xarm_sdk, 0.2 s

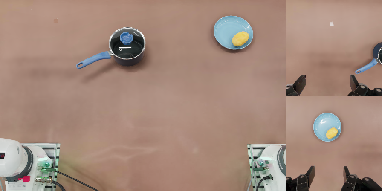R 546 -450 454, -7 -1 -100, -1 -100 1, 57. L 556 502 436, -3 0 -100, 5 -100 0, 85. Camera -47 34 1049, 32 1 -95, 0 -100 -1
right.set_servo_cartesian([545.8, -449.7, 453.5, 179.6, 3.8, -0.7])
right.set_gripper_position(562)
left.set_servo_cartesian([555.5, 502.1, 435.8, 179.9, 1.9, 3.0])
left.set_gripper_position(845)

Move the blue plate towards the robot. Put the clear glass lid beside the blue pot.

right.set_servo_cartesian([573.7, -469.8, 391.0, 186.1, 4.1, 3.2])
right.set_gripper_position(295)
left.set_servo_cartesian([553.7, 427.6, 396.2, 179.9, 1.3, -1.8])
